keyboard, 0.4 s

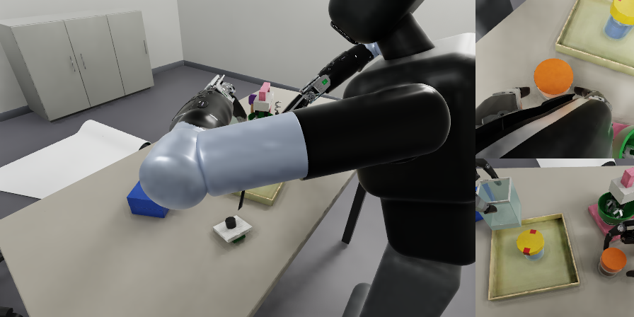R 177 455 795, -5 70 -71, -100 0 7, 63, tips 0 3 146, -9 82 135, -10 40 76, -28 43 76, -45 48 72. L -29 327 643, 27 85 45, -86 0 51, 61, tips -21 -1 143, -11 73 130, 0 49 79, 16 48 69, 34 54 70. Camera 496, 0 56 83, 100 0 0

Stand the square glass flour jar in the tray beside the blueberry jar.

R> x2 L> d18 f31 s32 q3 x45
